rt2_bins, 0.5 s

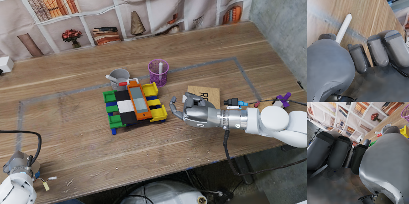R 463 -125 226, 99 14 -8, 13 -99 -5, 35, tips -36 -147 228, -31 -188 228, -10 -145 131, 11 -149 125, 27 -153 115. L 398 460 40, 0 62 -78, 99 -12 -9, 37, tips -30 142 236, -29 187 236, -4 146 139, 19 148 135, 33 153 123. Camera 48 86 875, 53 -15 -83, -27 -96 0

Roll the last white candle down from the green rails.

0 128 128 128 128 128 128 157 128 128 128 128 128 128 128 128 128 128 128 128 128 128 128 128 131 113 128 128 127 163 128 128 128 128 128 128 128 128 128 128 128 128 128 128 128
